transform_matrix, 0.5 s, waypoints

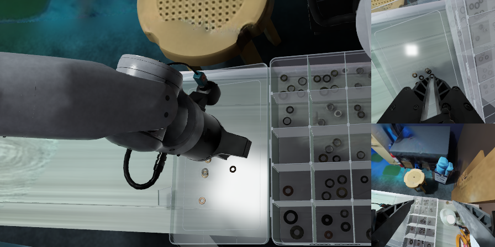R 454 -191 297, 54 11 -83, 15 -99 -4, 82. L 346 26 27, 1 -16 -99, -25 -96 15, 5. Camera 152 -187 866, 27 31 -91, 9 -95 -29
right matrix: 0.826 0.147 0.544 0.454 0.102 -0.988 0.112 -0.191 0.554 -0.037 -0.832 0.297; gripper: 0.082
left matrix: 0.969 -0.248 0.012 0.346 -0.243 -0.957 -0.157 0.026 0.050 0.149 -0.987 0.027; gripper: 0.005

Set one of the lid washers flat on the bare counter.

left matrix: 0.920 -0.392 -0.006 0.343 -0.388 -0.908 -0.157 0.034 0.056 0.147 -0.988 0.034; gripper: 0.020
